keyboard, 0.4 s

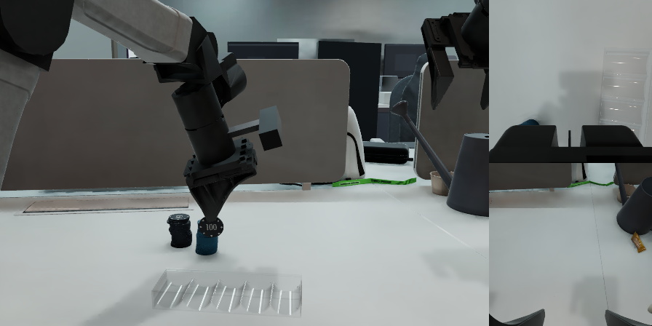R 319 53 706, -6 66 75, 100 0 7, 74. L -53 221 692, 31 92 23, -5 25 -97, 1. Camera 328, 0 20 98, 100 0 0

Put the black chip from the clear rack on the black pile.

L> a29 r5 w42 i9 q3 j2 x1
